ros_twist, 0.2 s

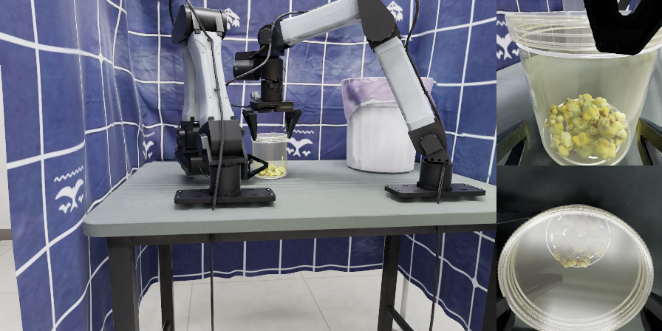R 222 95 120, 7 -2 -100, 17 -98 4, 96. L 229 136 43, 36 -93 -5, -93 -36 2, 83. Camera -663 261 204, 98 -11 -19, -12 -99 1

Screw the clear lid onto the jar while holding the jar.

right_twist: {linear: {x: 0.000, y: -0.002, z: 0.001}, angular: {x: -0.03, y: 0.00, z: 0.01}}
right_gripper: {position: 0.080}
left_twist: {linear: {x: 0.001, y: 0.002, z: 0.001}, angular: {x: 0.00, y: 0.00, z: 0.00}}
left_gripper: {position: 0.081}
